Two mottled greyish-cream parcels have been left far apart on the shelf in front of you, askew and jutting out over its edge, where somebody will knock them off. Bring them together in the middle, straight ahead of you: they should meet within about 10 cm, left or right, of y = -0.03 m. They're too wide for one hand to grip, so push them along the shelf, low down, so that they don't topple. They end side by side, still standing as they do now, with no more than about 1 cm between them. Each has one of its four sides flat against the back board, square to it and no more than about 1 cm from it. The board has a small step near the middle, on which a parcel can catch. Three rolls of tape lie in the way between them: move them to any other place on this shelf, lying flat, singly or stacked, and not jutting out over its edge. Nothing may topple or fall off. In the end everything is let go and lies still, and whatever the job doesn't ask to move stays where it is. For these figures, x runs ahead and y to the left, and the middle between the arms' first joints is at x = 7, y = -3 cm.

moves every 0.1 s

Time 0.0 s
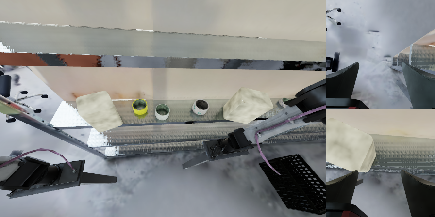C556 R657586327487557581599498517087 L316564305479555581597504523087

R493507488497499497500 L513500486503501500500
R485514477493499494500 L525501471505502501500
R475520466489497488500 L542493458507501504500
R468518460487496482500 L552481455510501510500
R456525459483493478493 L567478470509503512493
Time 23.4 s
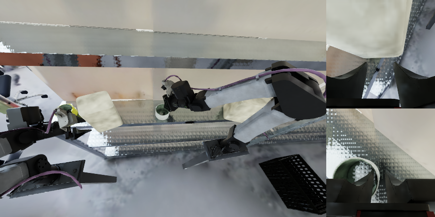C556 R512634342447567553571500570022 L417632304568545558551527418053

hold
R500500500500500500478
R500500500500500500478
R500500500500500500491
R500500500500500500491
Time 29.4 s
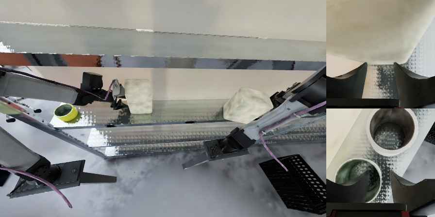C556 R684633351560567544559500419041 L459630342584545532521527406053

R504499499
R503500499
R503500499
R503500499
R503499499
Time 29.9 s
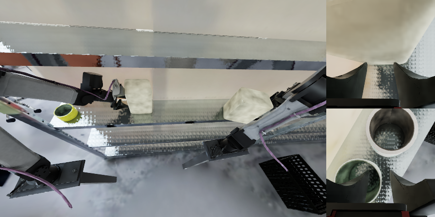C556 R684633352560567544558501419041 L459630342584545532521527406053

R503499499
R502498499
R502498500
R501498500
R501498501
R501498501
R501498501
R501498501
R501498501
R501498501
R501498501
R501498501
R501498501
R501498501
R501498501
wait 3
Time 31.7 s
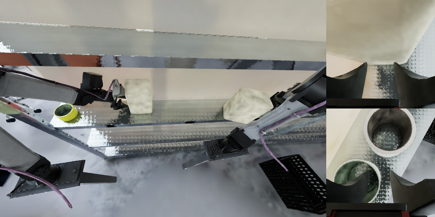C556 R685633351561566543557501418041 L459630342584545532521527406053

hold
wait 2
R505485503501500498500 L485497488500502500500
R509469507502500496500 L469495476501503500500
R508461505504500497500 L460485460502504500522
R503457502505499499500 L455474455504503500522
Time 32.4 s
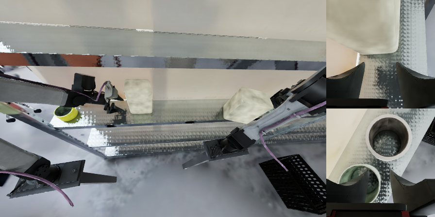C556 R687628352561567543557501418041 L451627333584546528519524405069

R493468494510498504500 L461467452506502499524
R485480489515497509500 L465467451506501500512
R488485485522498514506 L473477458503500501507
R490487483526499519506 L479485467502499501500
R486495484523501525507 L487496484
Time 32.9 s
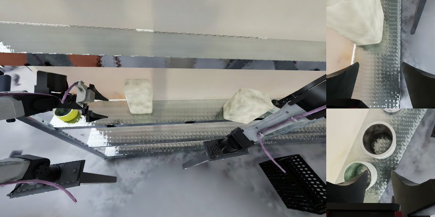C556 R688620343554565552551524417048 L441613318585543530519527406087

R480499488519502528500 L492504494
R478497495515502529506 L495508497499498502500
R477500498512502530505 L494509497498498502500
R473508498510503531506 L494509497498498502500
R471513497509503532500 L494509497498498502500
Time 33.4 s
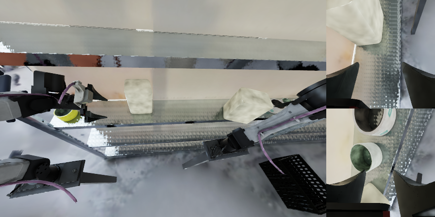C556 R679622337528577557527550418057 L441612317585543530519528406087

R468514498508503533506 L494509497498498502500
R469514499507503533500 L494509497498498502500
R467514500506503532505 L494509497498498502500
R466513501506504532500 L495508497499498502500
R462513501505503532500 L496506498
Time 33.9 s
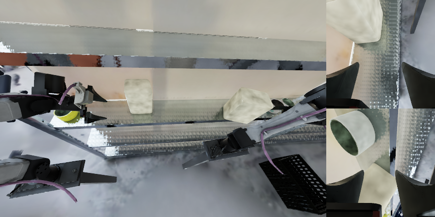C556 R667629333497582557499557418064 L440614317585544530520526406087

R461512501505503532500 L498502500
R466510501503501525500
R473507501502500517500
R483502502502500509500
R488501503503500506500
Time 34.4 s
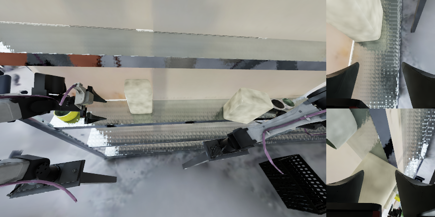C556 R656633332475579556481553417064 L440615316584545531521527406087

R489501503503500506500
R489501503503500505500
R490501503503500505500
R490502502502500505500
R491502502502500505500
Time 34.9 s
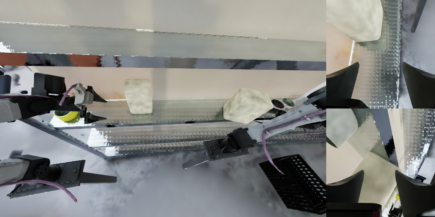C556 R656632332473577557480554418064 L440614316584545531521527406087

R492503501501500504500
R494502500
R497501500
hold
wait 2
R485501504499499502500
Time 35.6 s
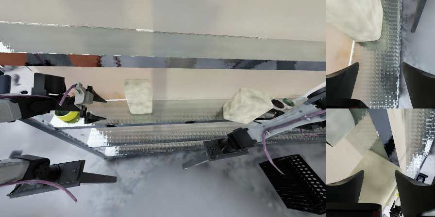C556 R654633332471576558478554419064 L440614316584545531521527406087

R470502509499499503500
R466500511499497502500
R472493514501495497500
R473492516501492496500
R469492517502489496500
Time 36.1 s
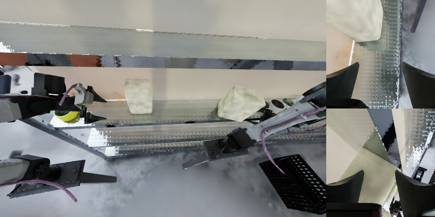C556 R640635336463575554480551416064 L440614316584545531521527406087

R462493517501488497500
R460493517501488497500
R458493513501492498500
R458494509500496499500
R457494505
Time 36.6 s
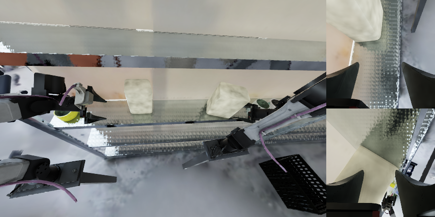C556 R621635340456575549491550414064 L440614316584545531521527406087

R457495504499501500500
R459496504
R460497504499503499500
R461497504498504499500
R461497504498504499500
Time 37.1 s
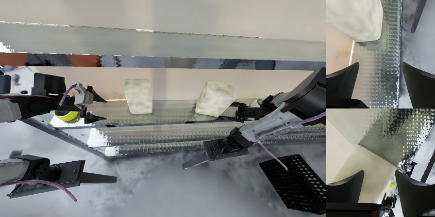C556 R603635340456576548492550414064 L440614316584545531521527406087

R462499504497505499500
R463501503497506499500
R464501504496506499500
R466501505496507499500
R467501506497508498500
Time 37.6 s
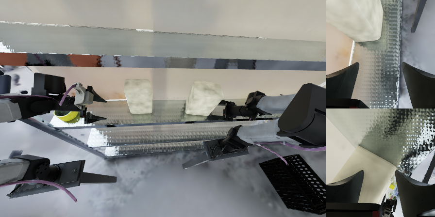C556 R586635341458577547493549413064 L440614316584545531521527406087

R468501506498509498500
R468500508499509498500
R469500509499510498500
R468498512500509498500
R467496514500509498500
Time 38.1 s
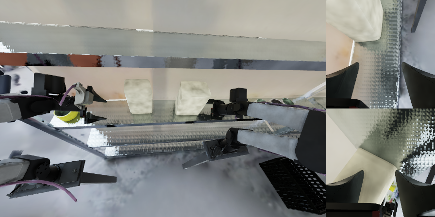C556 R568635342460578547494550413064 L440614316584545531521527406087

R464489519503508499500
R461484522506506500500
R458483525506502500500
R456482527506498500500
R455481528507496501500
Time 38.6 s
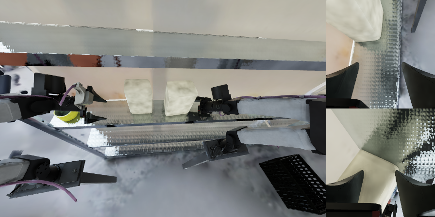C556 R550635344458579545500549413064 L440614316584545531521527406087

R453481527508495502500
R455481526508497502500
R455479527509498503500
R466481521508500502500
R475485514506501502500
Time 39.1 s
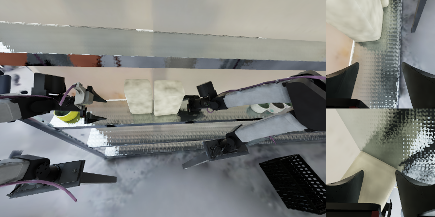C556 R535637345454579539509549413064 L440614316584545531521527406087

R485485514506502502500
R489485515506502502500
R491483515507502502500
R491483515507502502500
R491483515507502502500
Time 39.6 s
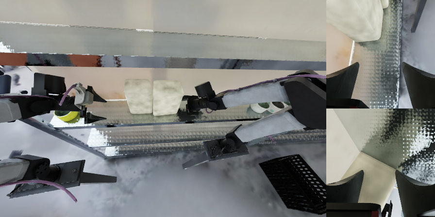C556 R534637345454580539509548413064 L440614316584545531521527406087

R491483515507502502500
R492483515506502503500
R494485514506502503500
R496490508503501502500
R498495502
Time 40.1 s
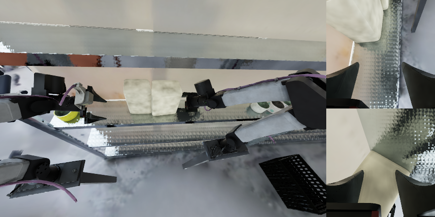C556 R532633349454577545507554416064 L440614316584545531521527406087

R498498499
R499499498
R499499498
R499499498
R513498489499497501500
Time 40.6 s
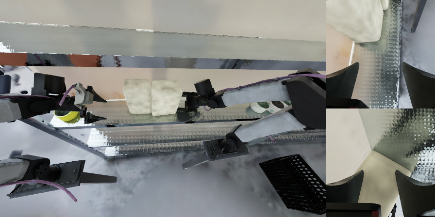C556 R532633350454576546506554416064 L440614316584545531521527406087

R527497481499494501500
R537491473500494501511
R544495467499494498511
R541489464501495497517
R536481465503496498511
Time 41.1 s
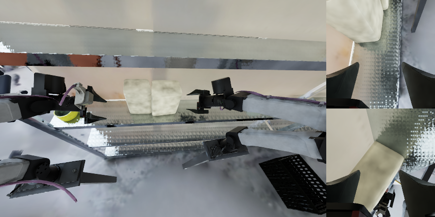C556 R544623343450574546504555417080 L440614316584545531521527406087

R531483465503497498507
R528488466501497497500
R522502470497499495500
R517509476496500495500
R510509487497500496500
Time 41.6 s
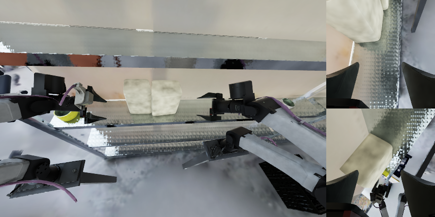C556 R555614330451573547504556417086 L440614316584545531521527406087

R507510495498500496500
R505510498498499496500
R505510498498499496500
R505510498498499496500
R505510498498500497500
R504509498499500497500
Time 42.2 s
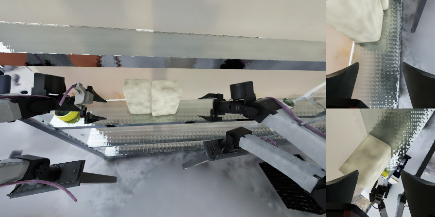C556 R556615329451574546505555417086 L440614316584545531521527406087

R503508498
R503508498
R502507498
R502507498
R502507498
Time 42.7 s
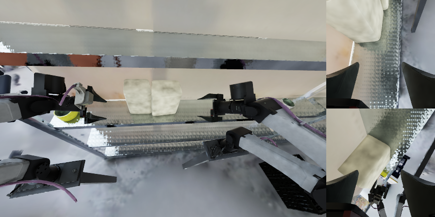C556 R556616329452575546506555417086 L440614316584545531521527406087

R502506499
R501503499
hold
hold
hold
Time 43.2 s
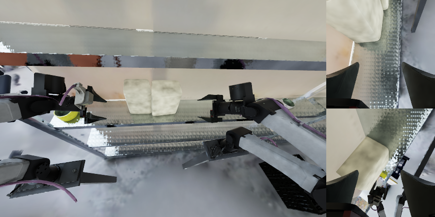C556 R556617329453575546506555416086 L440614316584545531521527406087

hold
hold
hold
hold
hold
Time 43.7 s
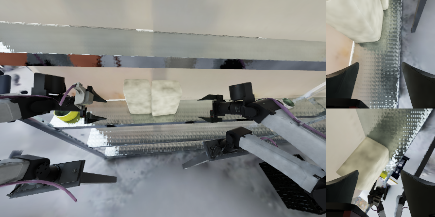C556 R556617329453575546506555416086 L440614316584545531521527406087

done
